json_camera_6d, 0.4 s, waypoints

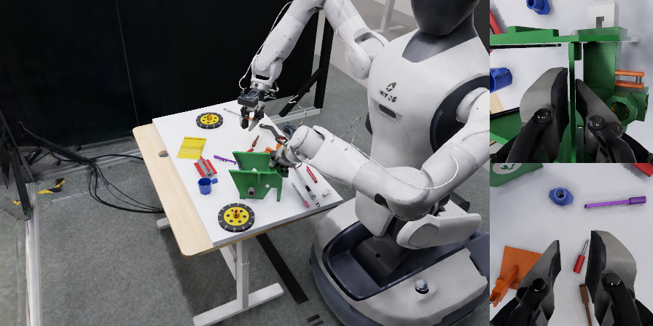R 9 -132 1471, -30 95 6, -88 -30 38, 21. L 102 3 1345, -37 24 90, 87 43 24, 4. Camera 971, 0 -78 -63
{"right": {"position": [0.009, -0.132, 1.471], "rotation": [-0.377, -0.059, -0.924, -0.875, -0.304, 0.376], "gripper": 0.021}, "left": {"position": [0.102, 0.003, 1.345], "rotation": [0.328, -0.869, 0.370, 0.870, 0.430, 0.240], "gripper": 0.004}}

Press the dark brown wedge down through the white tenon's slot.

{"right": {"position": [0.019, -0.125, 1.523], "rotation": [-0.372, 0.232, -0.899, -0.912, -0.272, 0.307], "gripper": 0.022}, "left": {"position": [0.102, 0.005, 1.344], "rotation": [0.326, -0.868, 0.374, 0.870, 0.430, 0.239], "gripper": 0.000}}
